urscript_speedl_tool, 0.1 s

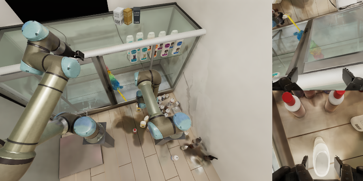R 45 1430 637, 0 100 0, 2 0 -100, 55. L -383 534 555, -1 89 45, -100 1 -3, 88. Camera 1631, 1 86 52, 100 -1 0

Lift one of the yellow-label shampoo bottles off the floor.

speedl(in_tool([-0.001, -0.005, 0.058, 0.00, 0.00, 0.00]), a=5) # right
rq_move(91) # right
speedl(in_tool([0.000, 0.000, 0.000, 0.00, 0.00, 0.00]), a=5) # left
rq_move(0) # left
